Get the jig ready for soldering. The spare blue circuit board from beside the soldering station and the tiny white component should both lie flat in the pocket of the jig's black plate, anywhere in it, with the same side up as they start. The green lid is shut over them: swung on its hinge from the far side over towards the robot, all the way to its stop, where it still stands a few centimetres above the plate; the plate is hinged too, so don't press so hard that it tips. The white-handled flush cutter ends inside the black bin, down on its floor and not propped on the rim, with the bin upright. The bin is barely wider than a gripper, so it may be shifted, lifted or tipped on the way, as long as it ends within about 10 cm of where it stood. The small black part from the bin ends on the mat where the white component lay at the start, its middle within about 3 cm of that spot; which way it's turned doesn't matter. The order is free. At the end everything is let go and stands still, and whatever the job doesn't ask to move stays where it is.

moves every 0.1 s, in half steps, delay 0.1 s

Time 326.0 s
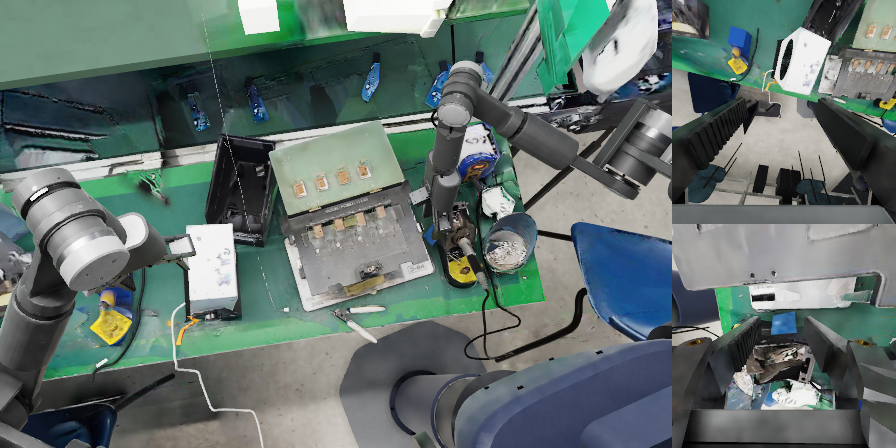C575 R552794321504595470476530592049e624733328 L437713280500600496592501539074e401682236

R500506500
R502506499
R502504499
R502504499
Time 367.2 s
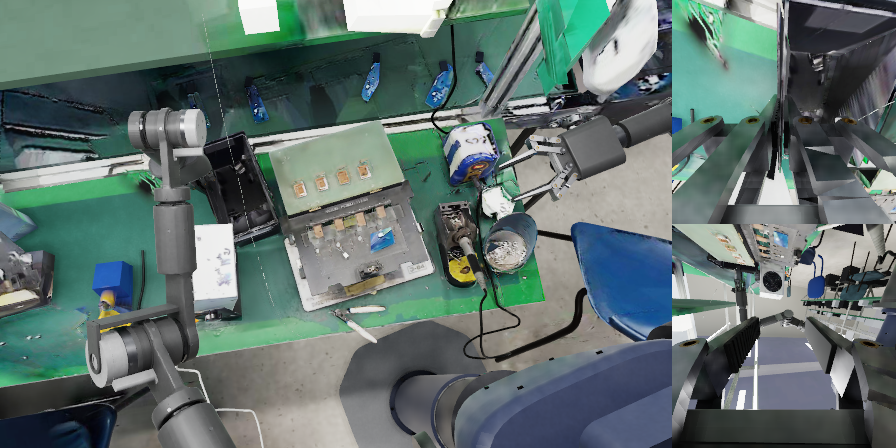C575 R574737325408510462539511408053e710747304 L434785338506600508591492542004e439725257

L495500489500488500500
L496500493500492500521
L499502498500498500521
L500480500500500500516
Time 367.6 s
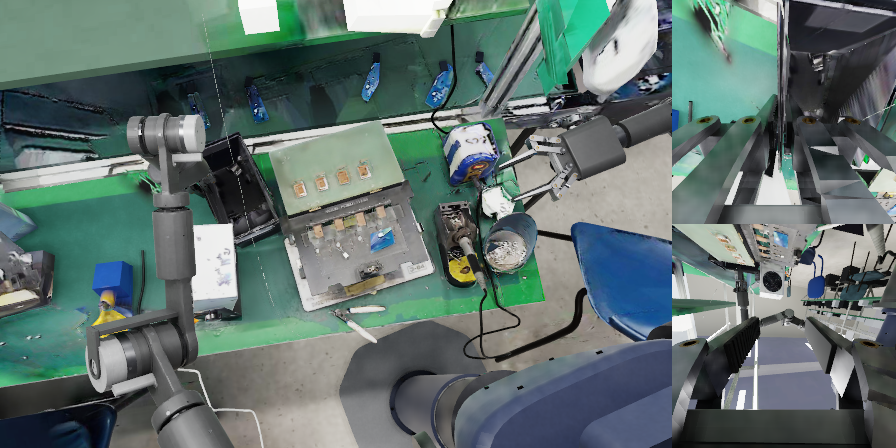C575 R574737325408510462539511408053e710747304 L433785337505600508588491547014e439727256

L500458500
L498450501
L497448503
L499468502
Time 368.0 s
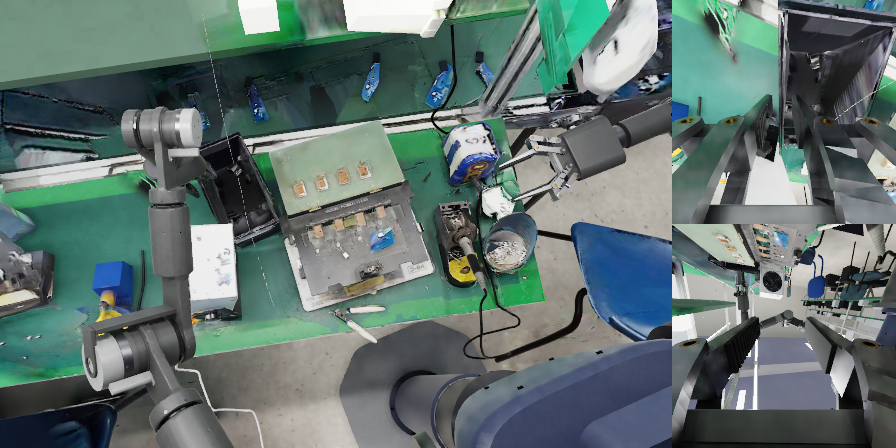C575 R574737325408510462539511408053e710747304 L433778336505600507588492547023e438724257

L499488502
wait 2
Le500500500
L500500500500504500500e500500500
L501500502502510499500e500500500
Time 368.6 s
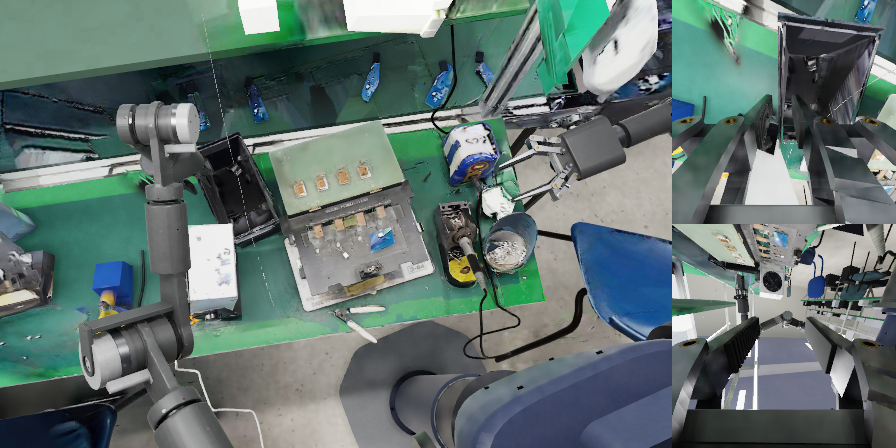C575 R574737325408510462539511408053e710747304 L433775336505600508588492546023e438723258

L501500504502514501500e498500501
L504500505501518502500e498498501
L504500505502522501500e499496502
L504500507502526501500e500498500
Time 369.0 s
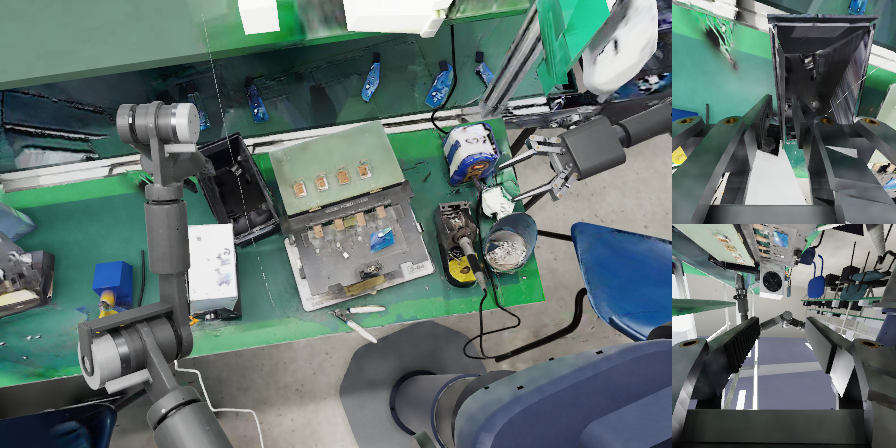C575 R574737325408510462539511408053e710747304 L433775337506599508593492536023e437722258

L506500507502530501500e501498502
L505500509505534503500e498498501
L505500511505536503500e498498501
L507500508503538503500e499496502
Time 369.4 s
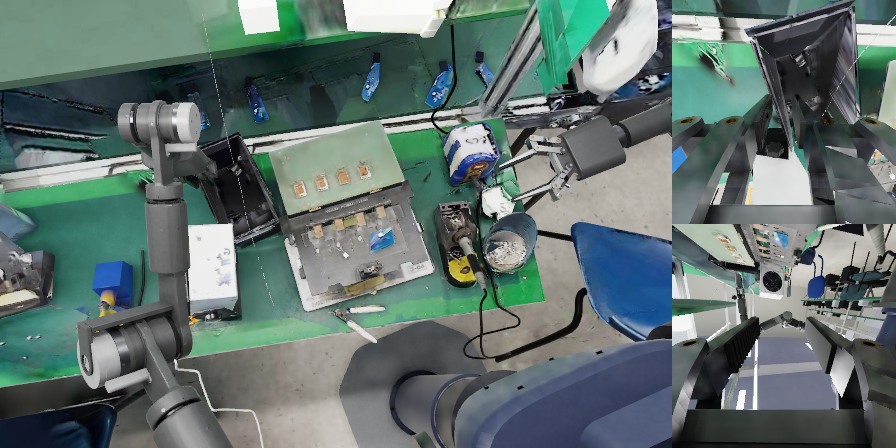C575 R574737325408510462539511408053e710747304 L434775339506599510599492513023e437722258

L507498510505540503500e499496502
L507498510506544505500e499496502
L507500510506546505500e499496502
L510500512506546505500e499496502
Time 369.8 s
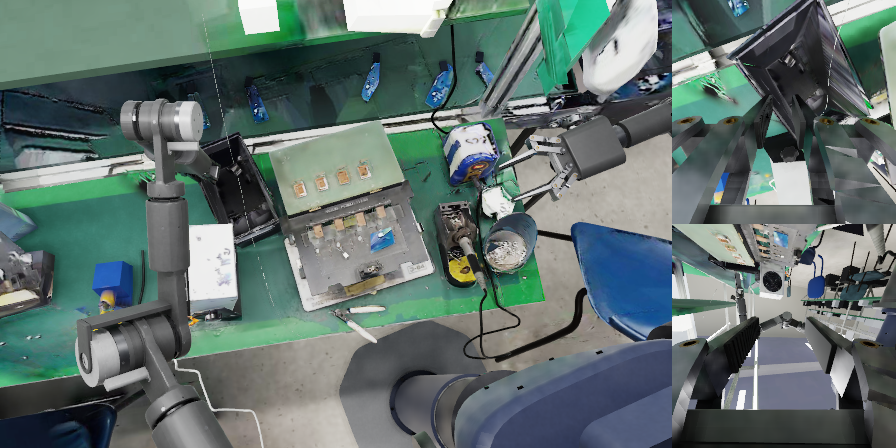C575 R574737325408510462539511408053e710747304 L436775341507599511598495480023e437721258

L510498512506548505500e499496502
L508498512506552505500e499494502
L508500512508550506500e499496502
L510500512508550506500e498498501
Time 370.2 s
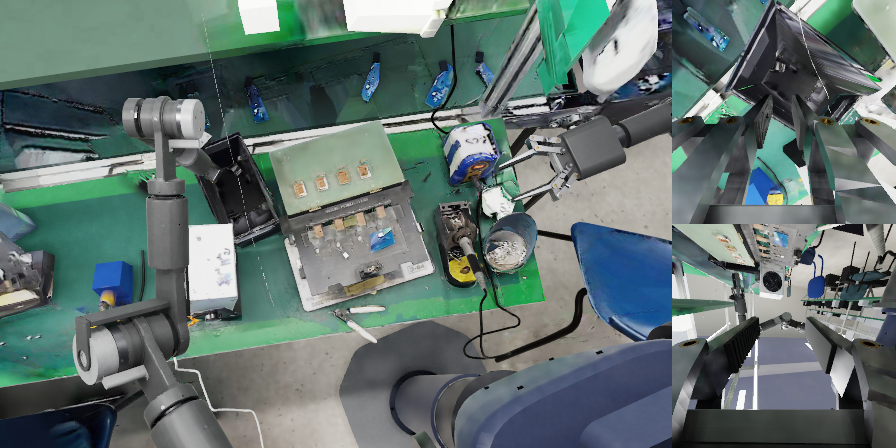C575 R574737325408510462539511408053e710747304 L437774344508599513583501445023e436720259

L510500512506552507500e499494502
L508498512506552507500e499492504
L510498514508554506500e499494502
L510500512508554506500e499496502
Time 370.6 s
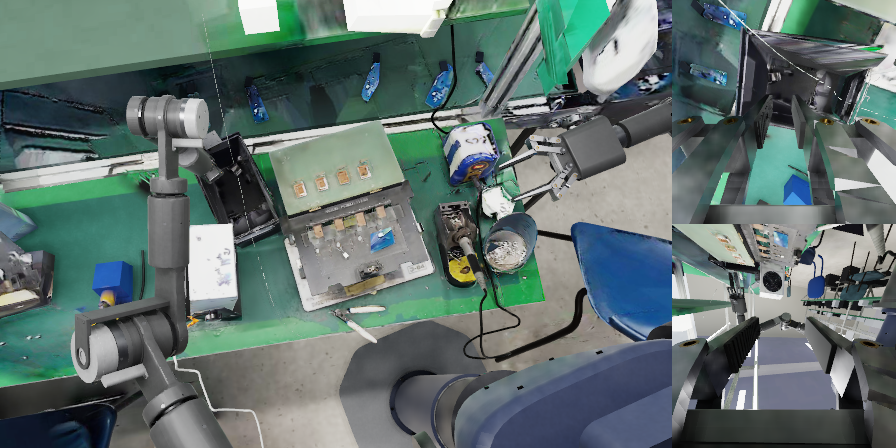C575 R574737325408510462539511408053e710747304 L439774346509598515555508417023e436719259

L509500510507552508500e499496502
L510500512509550508500e499494502
L508498512508550506500e499494502
L507500510506550507500e499492504
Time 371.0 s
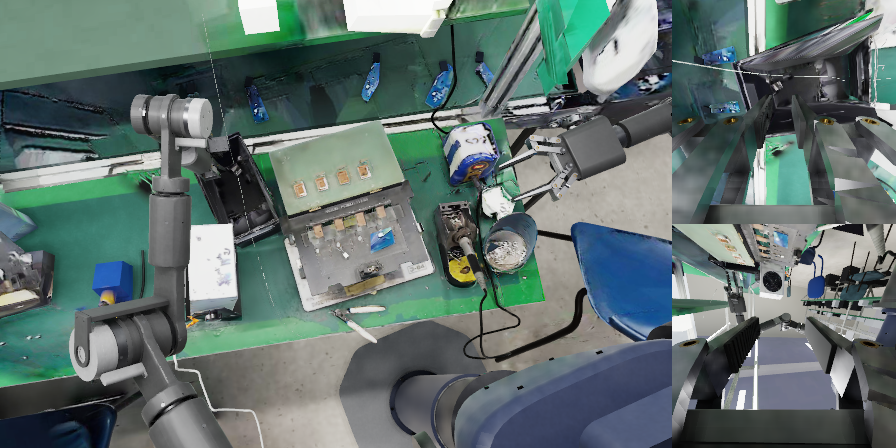C575 R574737325408510462539511408053e710747304 L441775349510598517517515403023e436718259

L507498510507548508500e499494502
L509498510509546508500e498496501
L509500510508544506500e498496501
L507500508506542507500e499496502
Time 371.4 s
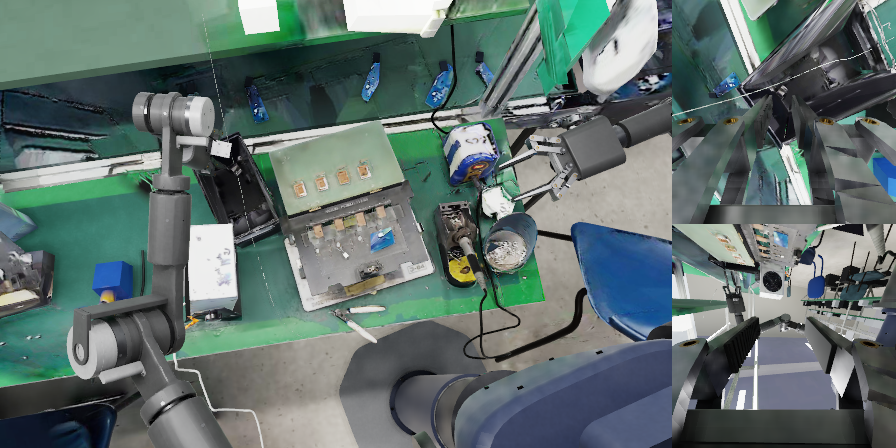C575 R574737325408510462539511408053e710747304 L443774351511598519480521404023e435717260

L507498508506540507500e501494504
L507498508506538507500e499496502
L507500508506536507500e498496501
L506500507506532505500e498498501
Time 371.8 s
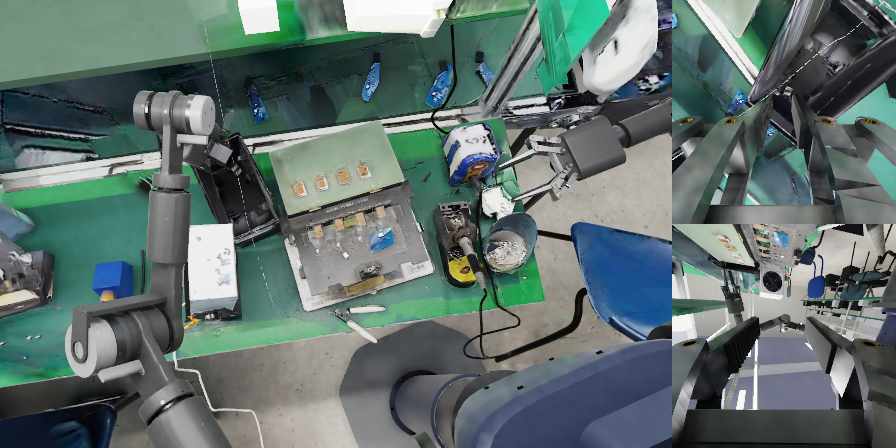C575 R574737325408510462539511408053e710747304 L444774353512597520451523416023e435716260

L506500505506530505500e500498500
L506500505506526505500e500498500
L504500505504522505500e501496502
L503500503503520503500e501496502
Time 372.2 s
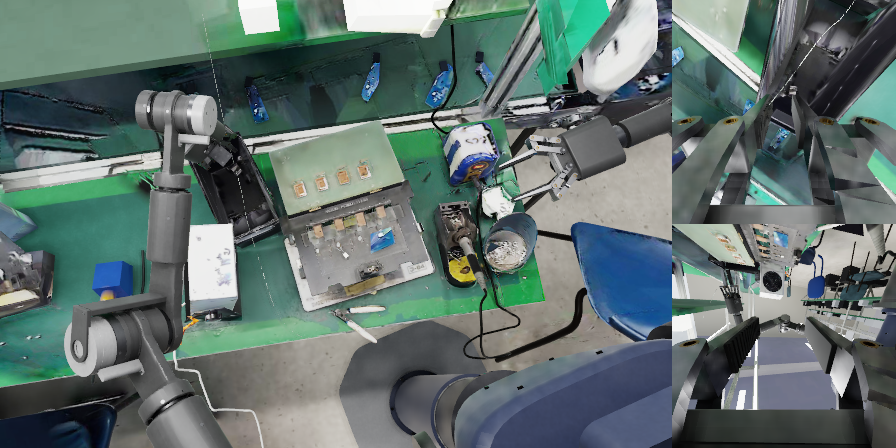C575 R574737325408510462539511408053e710747304 L445774354513597521434524429023e435716260

L503498503502516501500e501498502
L501500504502510501500e501498502
L501500502501506502500e500498500
Le501498502
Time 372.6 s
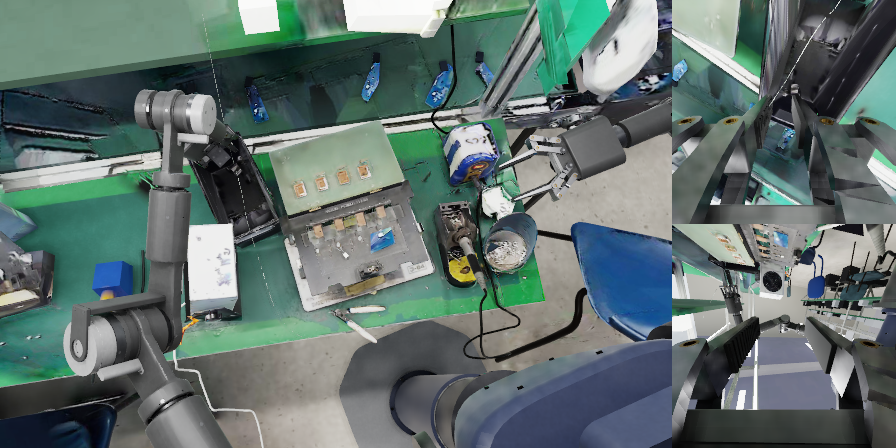C575 R574737325408510462539511408053e710747304 L446774355514597521427524436023e434716260

hold
hold
hold
hold
hold
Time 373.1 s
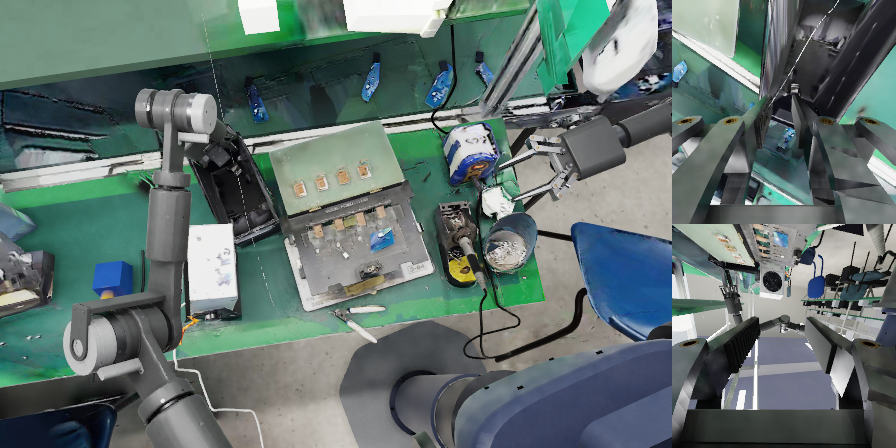C575 R574737325408510462539511408053e710747304 L446774355513597521426524437023e434715260

hold
L500500500500500500494
L500500500500500500494
L500500500500500500488
L500500500500500500490
L500500500500500500492
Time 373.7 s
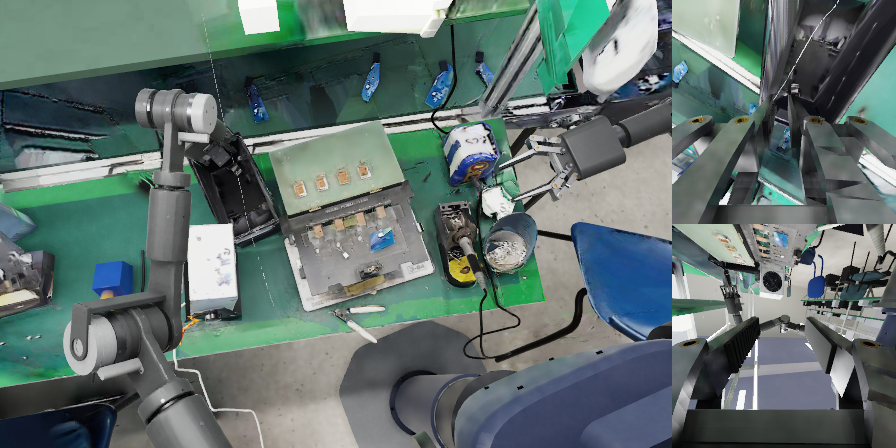C575 R574737325408510462539511408053e710747304 L446774355513597521426524437010e434715260

L500500500500500500495
hold
hold
hold
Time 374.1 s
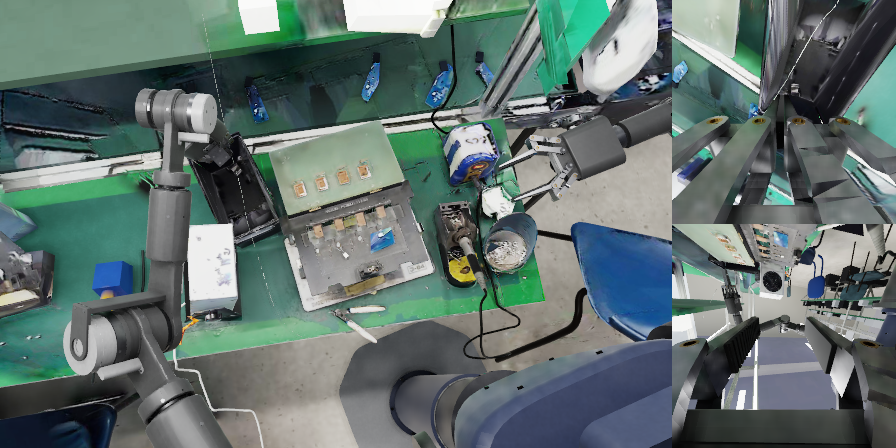C575 R574737325408510462539511408053e710747304 L446774355513597521426524437000e435716260

hold
L500500500500500500504
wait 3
L498536507501500504500e510516497
L491618519503500510500e534550494
L489680513501504516500e554574491
L496660495498504515500e549564490
L507576490497502505500e523530493
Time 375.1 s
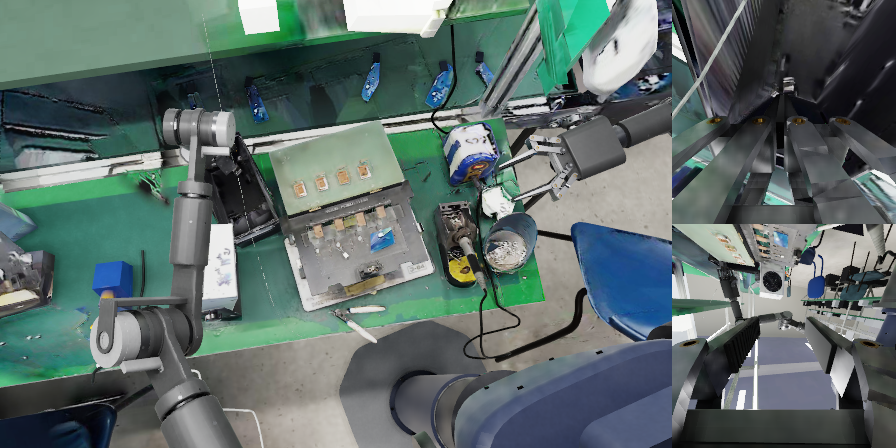C575 R574737325408510462539511408053e710747304 L443798358505597523423518438000e441724259

L506520492
hold
hold
hold
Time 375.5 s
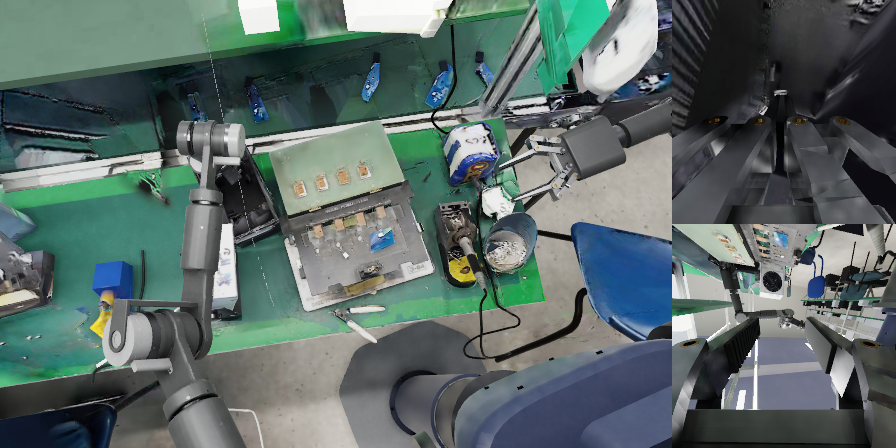C575 R574737325408510462539511408053e710747304 L443804357504598522423517439000e443727258

L501500502
L501502502
L501502504
L501504504
L501504502
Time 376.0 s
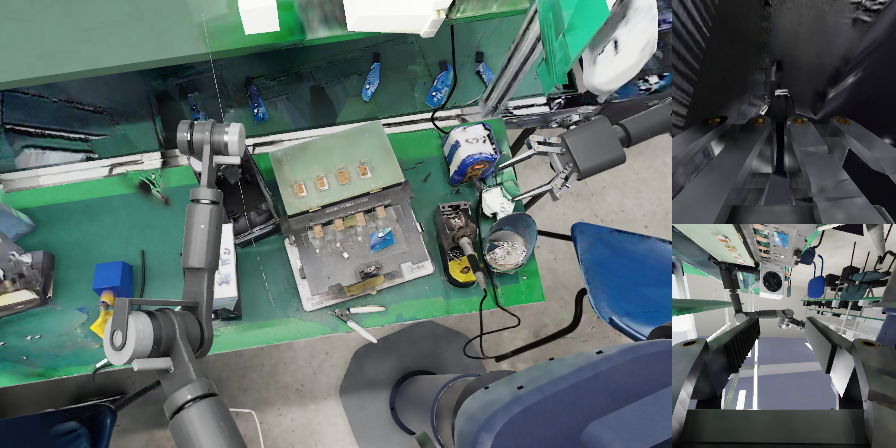C575 R574737325408510462539511408053e710747304 L443804358504597522423517439000e444727259

L499502502
L499502504e516502506
L501504504e517504508
L507506502
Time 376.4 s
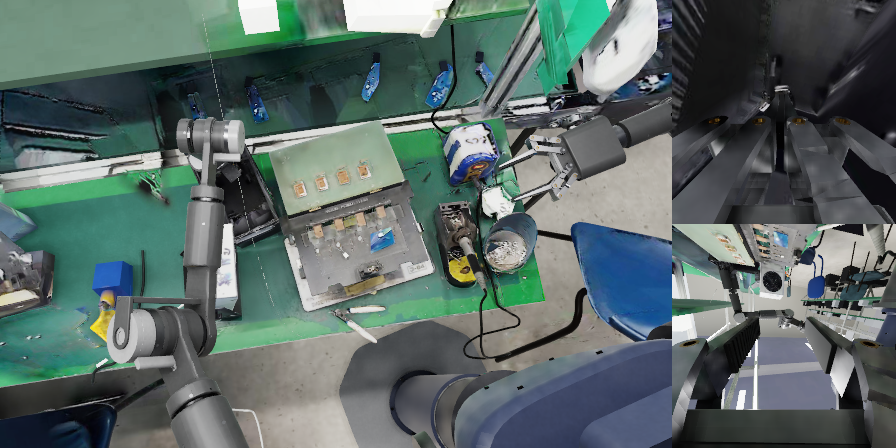C575 R574737325408510462539511408053e710747304 L443804359503597522423517439000e445727260

L502506499
L500506500
L500506500
L500506500
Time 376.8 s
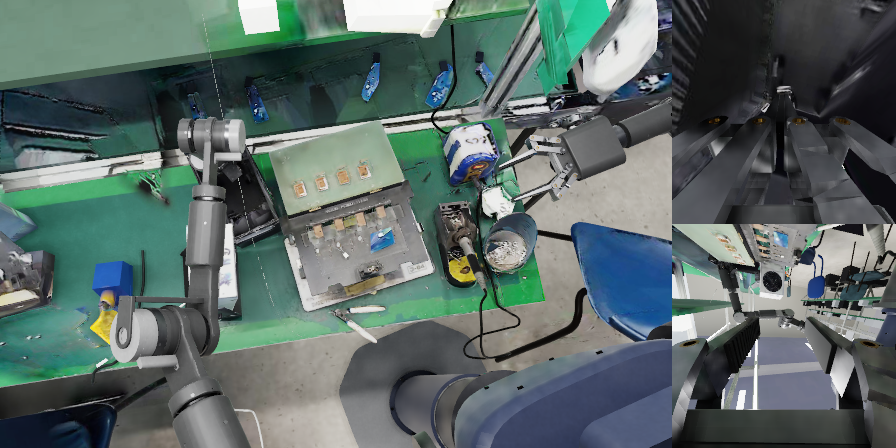C575 R574737325408510462539511408053e710747304 L443805359504597522423517439000e446727260

L500506500
L500506500
L500506500
L500506500
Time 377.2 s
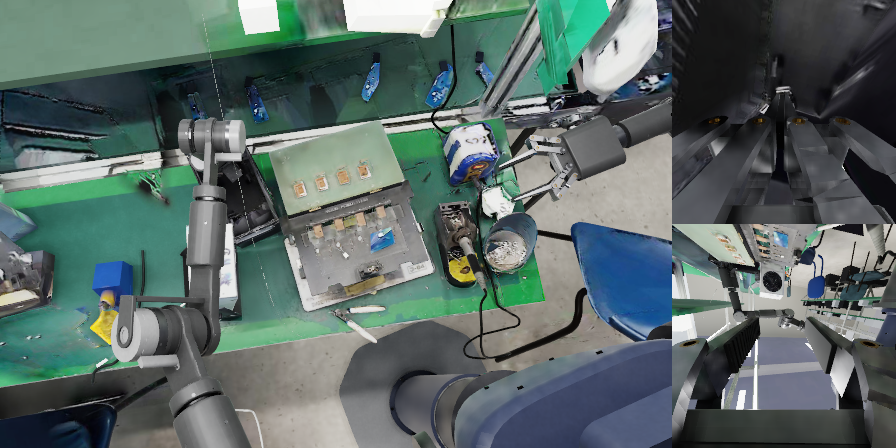C575 R574737325408510462539511408053e710747304 L443806359504597522423517439000e446727260

L502506499
L500500500
hold
hold
L499498498
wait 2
